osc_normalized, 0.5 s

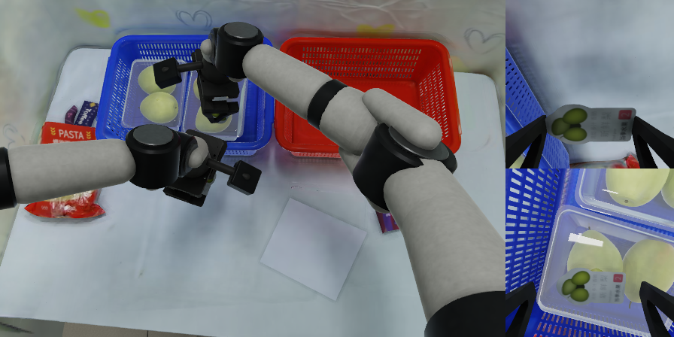R 514 122 127, -6 25 -97, 97 26 0, 88. L 341 123 134, 0 1 -100, -95 30 0, 71. Camera 88 -14 826, 37 6 -93, 5 -100 -5

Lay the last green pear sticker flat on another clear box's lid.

[-0.082, -0.396, 0.130, 0.034, 0.140, -0.176, -1.00, 0.276, 0.313, 0.099, -0.009, -0.007, 0.173, -0.54]
